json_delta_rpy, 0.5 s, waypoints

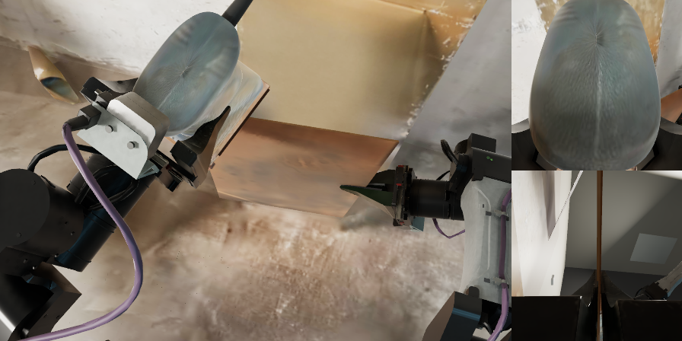R 362 -63 248, -5 95 -32, -98 -11 -17, 2. L 273 123 559, 92 -35 19, -32 -93 -18, 62. Camera 3 -18 1029, 40 12 -91, 28 -96 0

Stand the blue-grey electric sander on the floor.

{"right": {"position": {"x": -2.7, "y": -2.7, "z": -29.9}, "rotation": {"roll": -4.0, "pitch": 4.1, "yaw": 0.7}, "grip": 0.00}, "left": {"position": {"x": -22.2, "y": 50.8, "z": 31.9}, "rotation": {"roll": -3.4, "pitch": -5.9, "yaw": 5.5}, "grip": 0.25}}
